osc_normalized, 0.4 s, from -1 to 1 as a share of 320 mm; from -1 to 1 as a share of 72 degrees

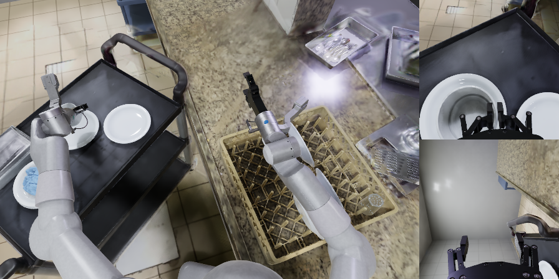R 672 62 382, 88 47 -6, -1 -10 -99, 71. L 584 700 185, 63 37 -68, 57 -82 8, 7. Camera 92 61 1041, 48 10 -87, 21 -98 0

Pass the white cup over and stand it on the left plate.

[0.000, 0.000, 0.000, 0.000, 0.000, 0.000, -1.00, -0.010, 0.064, -0.110, 0.045, 0.025, 0.030, 1.00]
